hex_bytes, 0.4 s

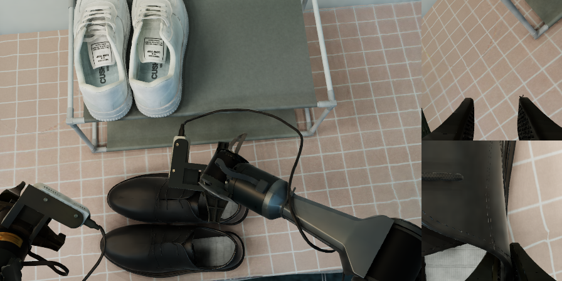R 10 869 174, -5 99 13, 13 -13 98, 6. L -286 709 125, -14 73 67, 75 52 -40, 28. Camera 956, 0 96 29, 100 0 0

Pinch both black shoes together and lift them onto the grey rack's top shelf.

7AF7D684783677C7E3B8B7F37E87FC8158017E1B90
